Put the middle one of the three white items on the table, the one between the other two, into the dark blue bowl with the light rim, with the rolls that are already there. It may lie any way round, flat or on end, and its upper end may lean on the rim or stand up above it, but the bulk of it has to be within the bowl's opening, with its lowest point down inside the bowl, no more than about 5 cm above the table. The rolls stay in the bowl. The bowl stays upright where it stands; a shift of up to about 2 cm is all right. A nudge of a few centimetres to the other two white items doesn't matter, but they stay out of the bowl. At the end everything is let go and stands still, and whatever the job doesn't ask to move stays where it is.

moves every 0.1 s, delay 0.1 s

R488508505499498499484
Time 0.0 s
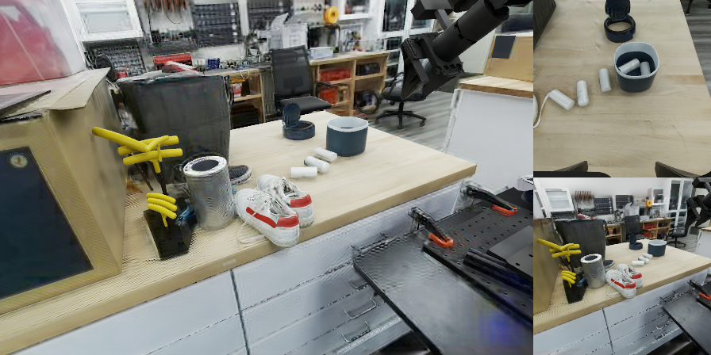C528 R582541414468568566591503542074

R477515511498497498484
R466523516497496497495
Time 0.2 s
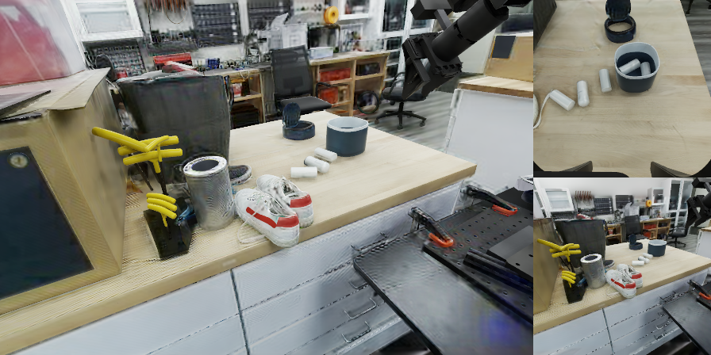C528 R579542415467568565590502543050

R474520514497498498507
R476518515498499498500
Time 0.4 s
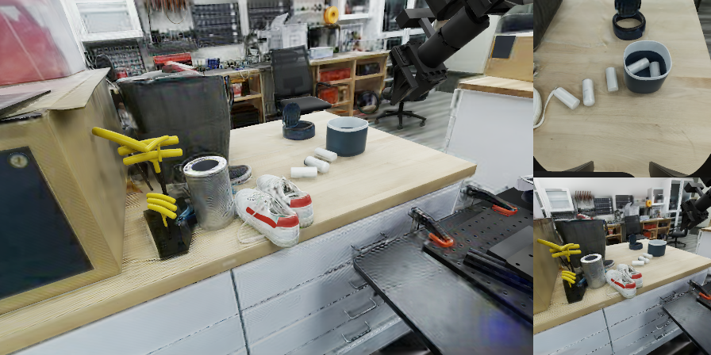C528 R573548416466572561588502547057

R475515517499499499500
R467518520498497498500
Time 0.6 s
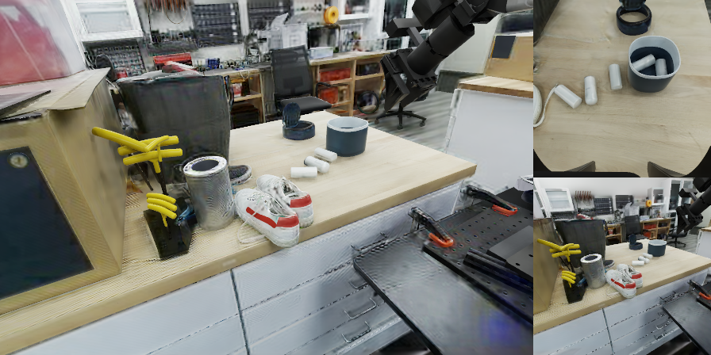C528 R571549418466572561588502547057

R473517515498498499500
R474519515498498498500
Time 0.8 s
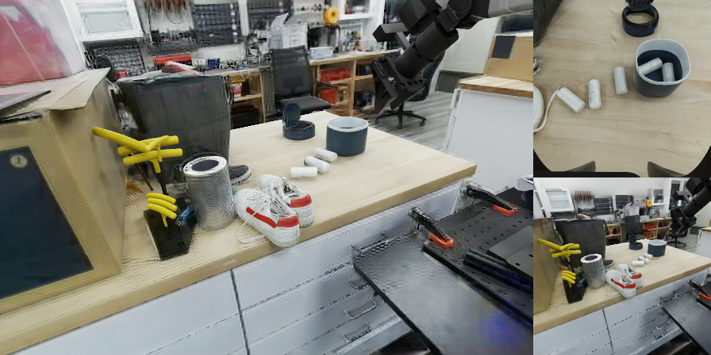C528 R565553421465574558586502550057

R474520515498498498500
R467522519498497498500
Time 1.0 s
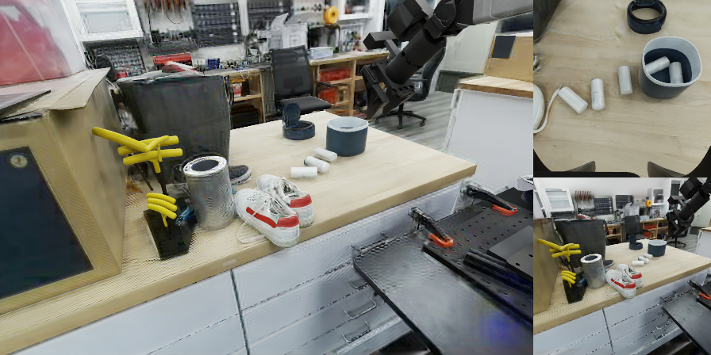C528 R563555421465574557586501551057

R474519514498498498500
R475521513498499498500
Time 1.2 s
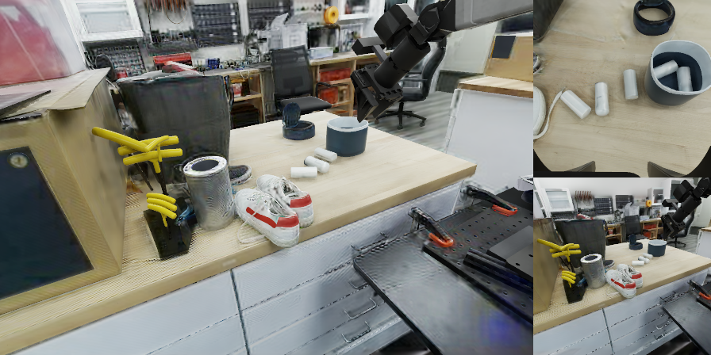C528 R556559425464576555584501554057

R475521515498498498500
R468524519498497498500
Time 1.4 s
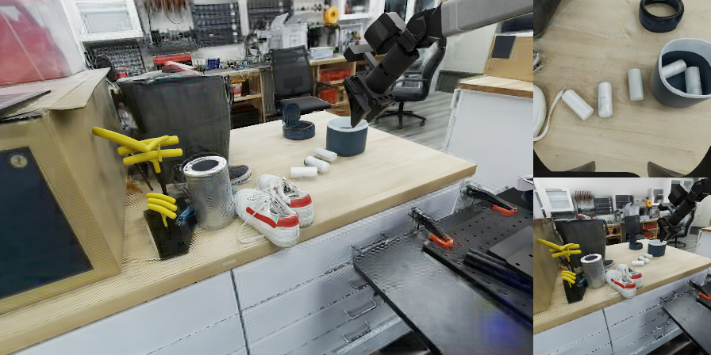C528 R554561425464577554584501554057

R475522515498498498500
R477526512497498497500
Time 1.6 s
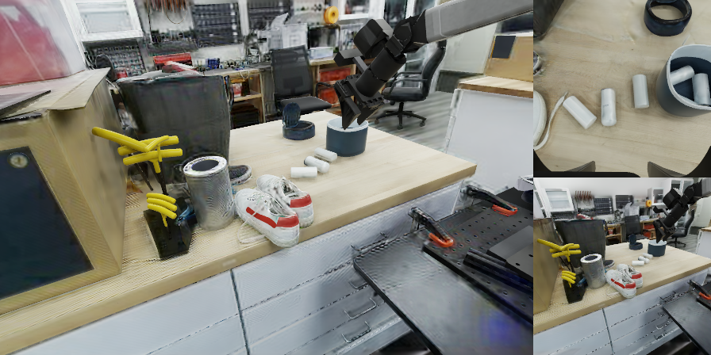C528 R549564429464577553583501556057

R476526513496497497500
R472527516497496497500
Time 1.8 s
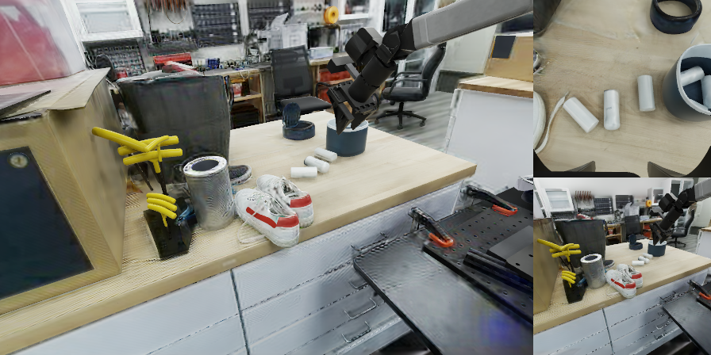C528 R545568431464578551582501557057

R478526511497497497500
R484527506496497497500
